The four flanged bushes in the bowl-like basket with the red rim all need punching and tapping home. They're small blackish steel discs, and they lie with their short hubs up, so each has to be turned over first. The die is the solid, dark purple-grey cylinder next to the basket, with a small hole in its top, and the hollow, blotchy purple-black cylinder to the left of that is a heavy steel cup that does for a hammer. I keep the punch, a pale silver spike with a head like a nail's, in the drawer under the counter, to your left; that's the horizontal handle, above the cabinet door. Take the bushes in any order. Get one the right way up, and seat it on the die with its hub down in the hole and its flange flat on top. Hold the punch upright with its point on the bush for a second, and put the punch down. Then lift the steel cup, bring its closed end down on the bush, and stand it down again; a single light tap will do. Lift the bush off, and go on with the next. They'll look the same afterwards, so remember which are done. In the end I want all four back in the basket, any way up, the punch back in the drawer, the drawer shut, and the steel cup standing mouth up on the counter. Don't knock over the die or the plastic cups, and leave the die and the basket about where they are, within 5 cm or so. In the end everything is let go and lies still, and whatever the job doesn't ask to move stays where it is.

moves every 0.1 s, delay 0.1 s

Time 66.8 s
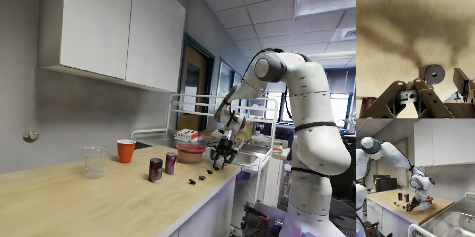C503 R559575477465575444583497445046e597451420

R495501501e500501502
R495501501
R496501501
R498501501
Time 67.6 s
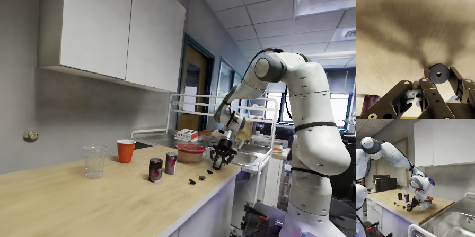C503 R558575477463575445583500445032e597451420

R500489500500500499470
R499478500500500499470
R482460493505500496470
R467445486509500492490
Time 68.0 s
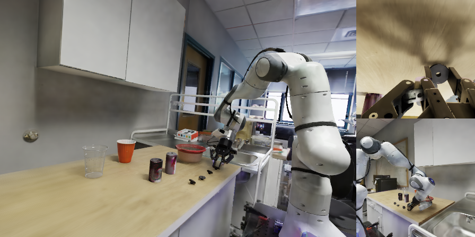C503 R557573477463575445583501445030e599450419

R446439476514500489490
R432438466518500488490
R426445461520501488490
R426453460521501487490e529495474
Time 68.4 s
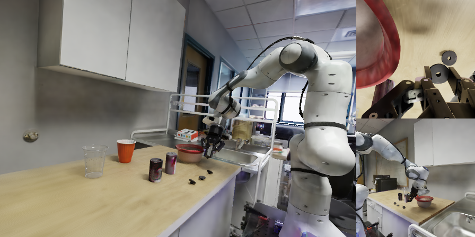C503 R541557473472586456584500446030e613445410

R428463462522502486490e504497481
R428471466523502484490
R429479472523503483490
R427484477523503482490
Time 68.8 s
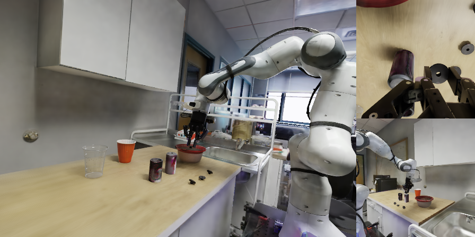C503 R517544459483596477585502447030e618444403

R434497484520503484490
R440509490518503485490
R460520499512503488490
R476525506508502490490
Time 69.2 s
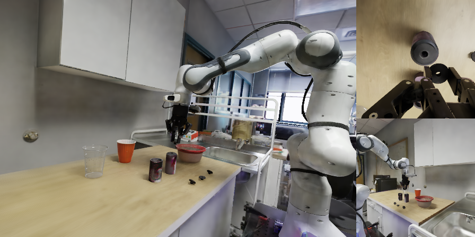C503 R498540450494600496584503446030e608444401

R489520510504502493490
R495512511503502495490
R496506510503502497490
R497503509503502497490
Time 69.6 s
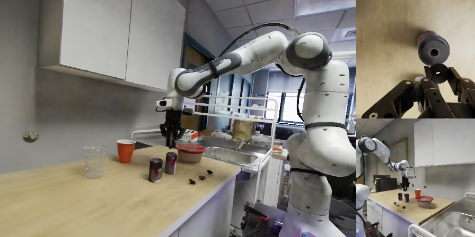C503 R494545450499600499584501446030e601446402

R498503509503502497490
R498504508503502497490
R498504506502502497490
R498504503501501497490
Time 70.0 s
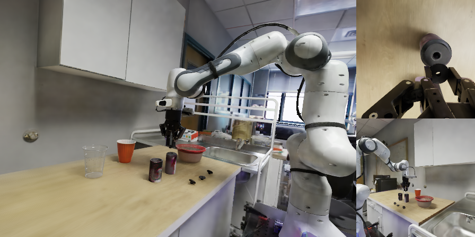C503 R494545451499600501584501445030e600446402

R499502500
hold
R501499498
R502498499
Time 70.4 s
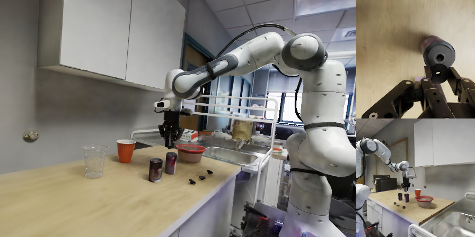C503 R493546452501600502583500445030e598446402

R502498499
R502499500
hold
hold
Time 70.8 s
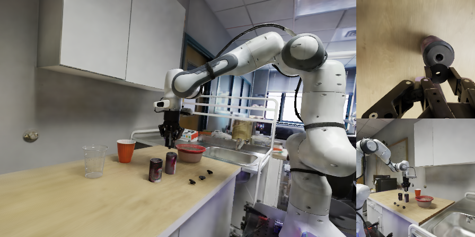C503 R494546452502600502583499445030e598446402

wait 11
R505503502
R509507505
R510511506
R509514506
R505514505
R502513504
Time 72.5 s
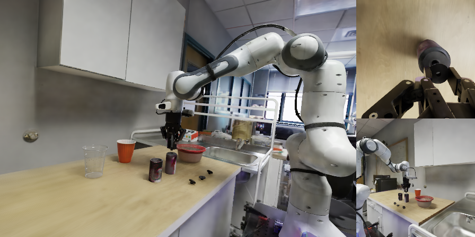C503 R496548453503600501583498444030e598446403

R499509504
R498506504
R498504504
R497503505
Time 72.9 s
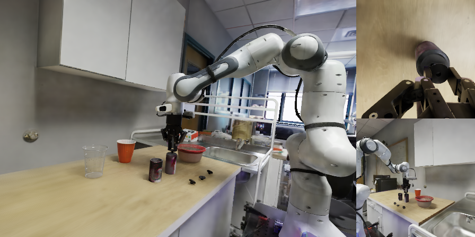C503 R497550453503600501583497444030e598446403

R497503505
R498503504
R499502502
hold
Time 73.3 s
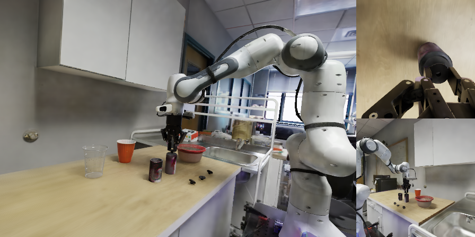C503 R497550454502600501583499445030e598446403

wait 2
R499501499
R499502499
R499503499
R499503499
R499504500
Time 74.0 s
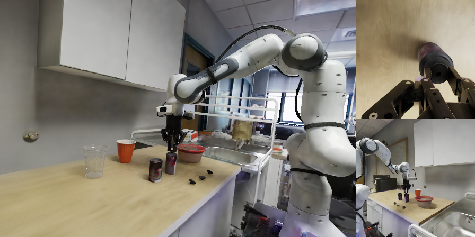C503 R497551454501600501584500445030e598446403

R499504500
R499505500
R499505500
R499506500
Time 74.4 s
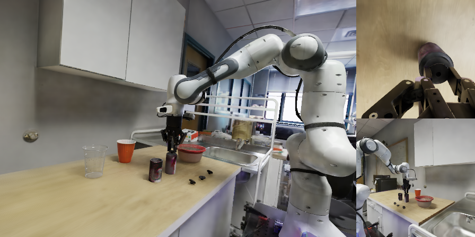C503 R497552454501600502584500445030e598446403

R499508500
R499508499
R498507499
R498506499
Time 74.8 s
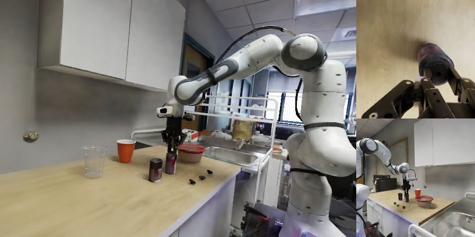C503 R497553454501600502584500445030e598446403

R498505499
R498504499
R498504499
R498503499
R498503499
R498503499
R498503499
R498503499500500500514
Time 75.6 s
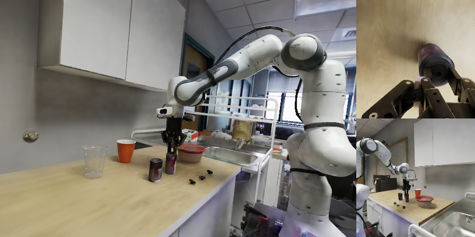C503 R497553454501600502584500445030e598446403

R498503499500500500508
R498494500500500500508
R499484500
R499478484501501502500
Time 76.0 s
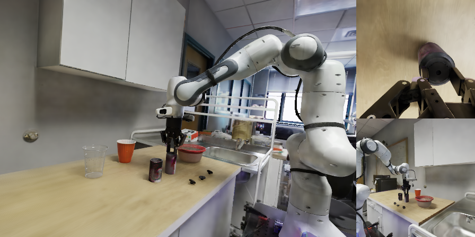C503 R496553453501600502584500446037e598446403

R500473468503501505500
R501478441506502509500
R505486422509502512500
R509497410510502515500
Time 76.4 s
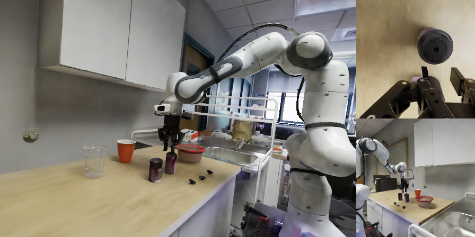C503 R493550444497600505584505446037e601445401

R513504406510502516500
R514508409510502516500
R514510413510502516500
R511512415510502517500
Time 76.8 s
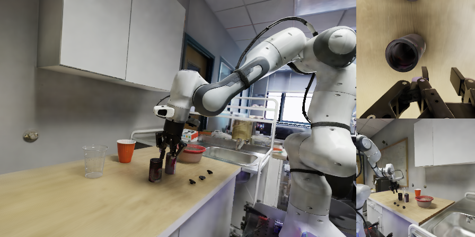C503 R491553414483597515582522447037e611444395

R508513416510502517500
R506514417509502517500
R503514419509503517500
R499516421509503517500
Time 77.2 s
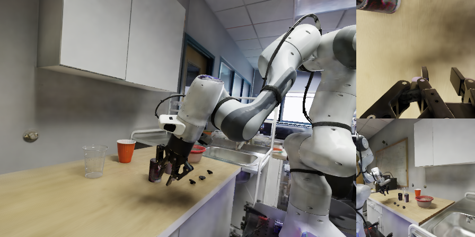C503 R493560385469592525577540451037e613444390

R494518421508503517500
R490520422508503517490
R484520422509503517490
R480520419509504517493
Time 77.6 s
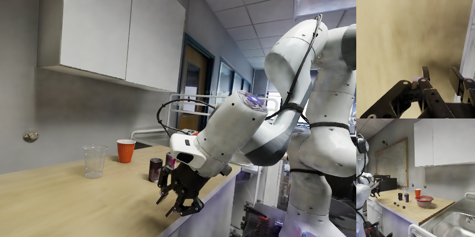C503 R495567359455583533570556456031e606445385

R477522416509504517500
R475525414509504517500
R473528413509503518500
R470531417508503518500
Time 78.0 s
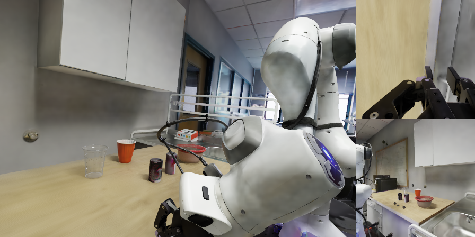C503 R494575334444572541561570462028e588451377

R468533420508503518500
R463533439507503515500e444565449
R458531457506503513500e456561456
R459522481504504510500
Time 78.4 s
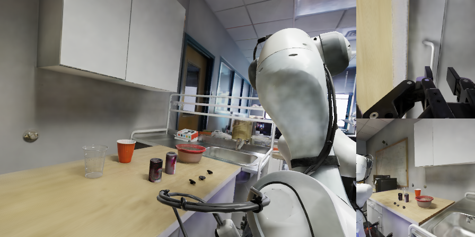C503 R490586311435561545552579467028e570466364

R461513498503503508500
R470500503502503507500
R478490502502502507500
R485485500501501507500
